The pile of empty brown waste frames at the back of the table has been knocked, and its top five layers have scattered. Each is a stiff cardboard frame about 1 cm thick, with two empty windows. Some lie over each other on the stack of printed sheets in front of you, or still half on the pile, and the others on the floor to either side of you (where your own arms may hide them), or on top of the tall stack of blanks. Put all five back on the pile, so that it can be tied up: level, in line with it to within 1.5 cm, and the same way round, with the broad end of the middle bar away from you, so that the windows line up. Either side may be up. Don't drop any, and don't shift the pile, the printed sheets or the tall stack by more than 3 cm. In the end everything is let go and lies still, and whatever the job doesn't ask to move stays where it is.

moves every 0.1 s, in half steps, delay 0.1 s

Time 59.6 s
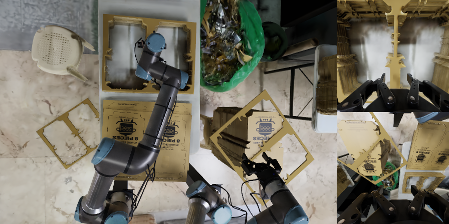C599 R623725195499586550400500499088 L521807322501599517400500503070

hold
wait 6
L475500497
L407496485496498503500
L310492458492494503500
L208486420486490504500
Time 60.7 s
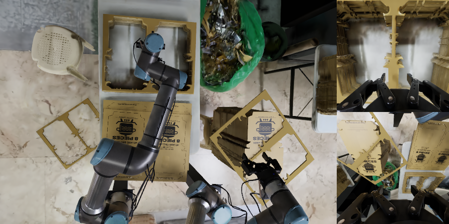C599 R623725195499586550400500499088 L517807321500599516400500503070

L243488425488492502500
L308492438490494501500
L268492403488492502500
L215494352486490500500
L251494367488490500500
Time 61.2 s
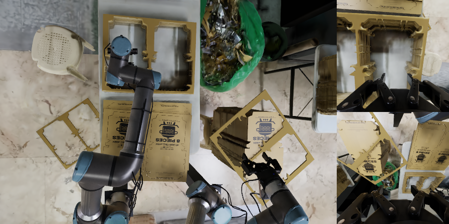C599 R623725195499586550400500499088 L485806313498599511400498499070

L313496393490492499500
L297498361488492498500
L282502327487492496500
L317502350490492497500
L322504337490492497500
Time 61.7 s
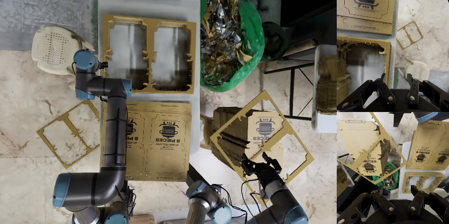C599 R623725195499586550400500499088 L447806290498600504400499494070

L364504364492494497500
L405502400494496497500
L440500436
L469500466
L486498484
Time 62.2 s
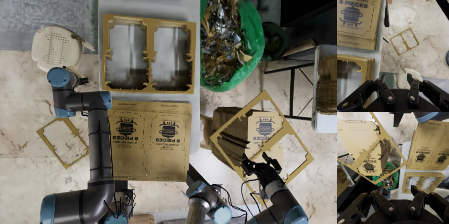C599 R623725195499586550400500499088 L428806272500600499400500491070

L493498493
L497498496
hold
hold
L502500502
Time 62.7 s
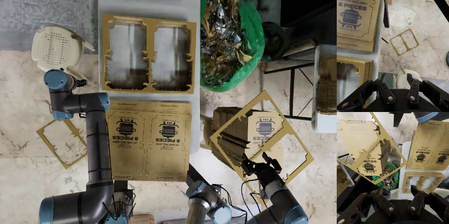C599 R623725195499586550400500499088 L426806270500600499400500491070

L503500504
L503500504
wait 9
L496508501
L483530510502498500500
L465566523502494502500
L441612537504492501500
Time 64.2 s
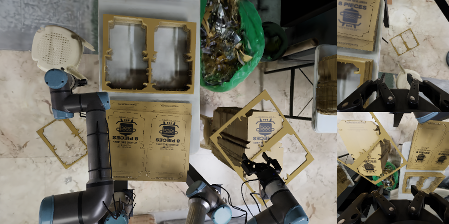C599 R623725195499586550400500499088 L426807271500600499400500491070

L416662548504488501500
L390712554506484501500
L407678541506486501500
L390714536506484501500
L374754522508482501500
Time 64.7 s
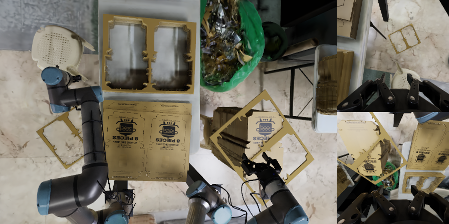C599 R623725195499586550400500499088 L415828277500600501401500486070

L397710512506486501500
L378756497506482501500
L410692492504488501500
L389746471506484501500
L415688473506488501500
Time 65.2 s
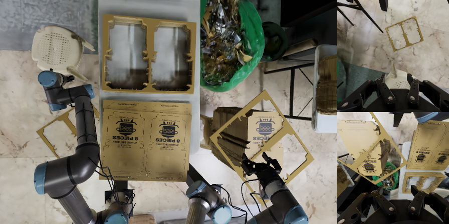C599 R623725195499586550400500499088 L398865279499600504403500477070

L394748446506484501500
L419692455506486501500
L402752423506482501500
L426696436506486501500
L415754397506482501500
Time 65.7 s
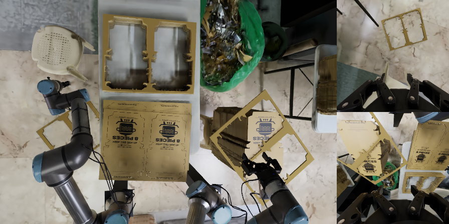C599 R623725195499586550400500499088 L383898273497600507405500470070

L436696416504486501500
L428748375506484501500
L447690398504488501500
L443736354506484503500
L460680384506488501500
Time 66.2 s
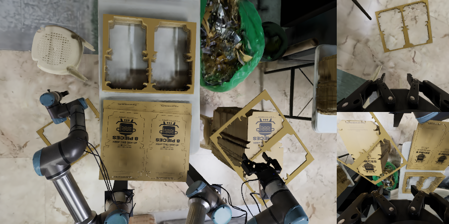C599 R623725195499586550400500499088 L373931258496599510407500462070

L462722342506484503500
L474668374504488501500
L479702333506484503500
L488652370504488501500
L495680333506486503500
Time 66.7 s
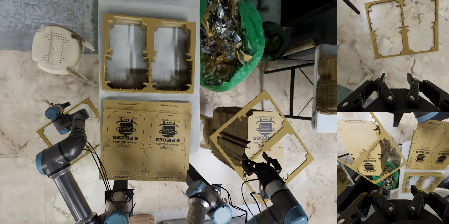C599 R623725195499586550400500499088 L367961237494599512410500456070

L505694305506484503500
L507656337505486503500
L517660322505486503500
L527648320505486503500
L534640322505486503500
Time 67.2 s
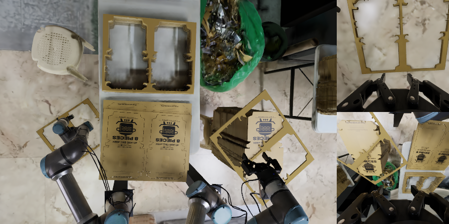C599 R623725195499586550400500499088 L368985214492599514414500450070

L534620340504488501500
L529590375504490501500
L521558418502494502500
L514532454
L507516477
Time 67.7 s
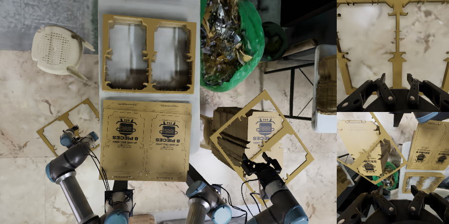C599 R623725195499586550400500499088 L372999190489598515417500444070

L503506490
L499502494
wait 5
L500508500
L498516498
L498524498
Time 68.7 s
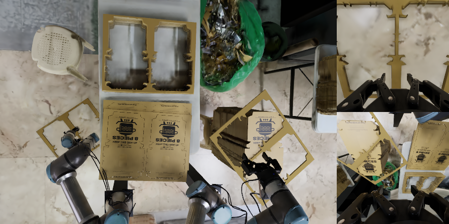C599 R623725195499586550400500499088 L373999188489598516417499444070

L495530497
L495532497500498498500
L495534497
L497534496
L498534498
